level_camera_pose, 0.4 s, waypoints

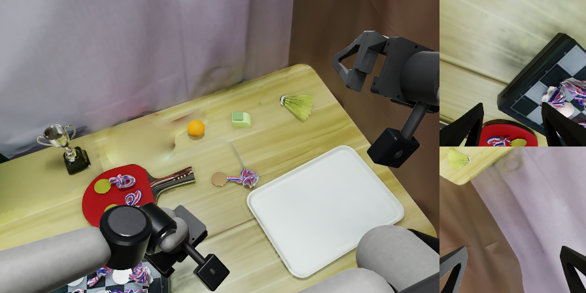R 198 376 367, -34 61 71, -90 -43 -6, 89. L -79 699 216, -1 100 0, -66 0 -75, 57. Camera 825, 0 84 54, 100 0 0
R550594342466561571410457494089 L480675304499600500434500425057

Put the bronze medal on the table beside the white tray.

L455669296499600501450500414058
